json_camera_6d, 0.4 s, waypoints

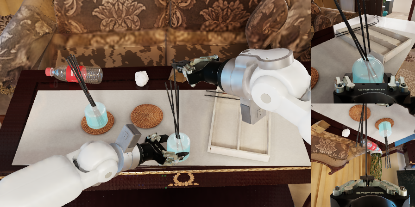R 47 -93 845, -57 -21 80, -78 46 -43, 2. L 72 127 1052, 72 -4 69, 58 58 -57, 68. Camera 886, -2 -69 -72
{"right": {"position": [0.047, -0.093, 0.845], "rotation": [0.276, 0.864, 0.421, -0.775, 0.459, -0.434], "gripper": 0.002}, "left": {"position": [0.072, 0.127, 1.052], "rotation": [0.384, -0.812, -0.440, 0.579, 0.583, -0.570], "gripper": 0.068}}

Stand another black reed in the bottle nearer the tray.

{"right": {"position": [0.047, -0.083, 0.858], "rotation": [0.278, 0.866, 0.416, -0.776, 0.458, -0.434], "gripper": 0.000}, "left": {"position": [0.071, 0.130, 1.055], "rotation": [0.393, -0.815, -0.427, 0.576, 0.580, -0.577], "gripper": 0.058}}
